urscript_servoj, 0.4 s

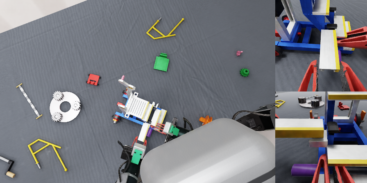R joints -32 141 -49 -143 -52 74, 243 -23 44, 72 65 -26, 67 -74 1, 8. L joints 30 136 -28 118 70 -53, 209 59 86, 60 -60 -52, -71 -71 -1, 26. Camera 217 68 923, 21 -10 -97, -44 -90 0
servoj([-0.5643, 2.4577, -0.8487, -2.5020, -0.9043, 1.2896]) # right
rq_move(233) # right
servoj([0.5190, 2.3664, -0.4800, 2.0553, 1.2170, -0.9215]) # left
rq_move(183) # left

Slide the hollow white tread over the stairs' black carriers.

rq_move(255) # right
servoj([0.6222, 2.5620, -0.4385, 2.1605, 1.5252, -0.8677]) # left
rq_move(255) # left
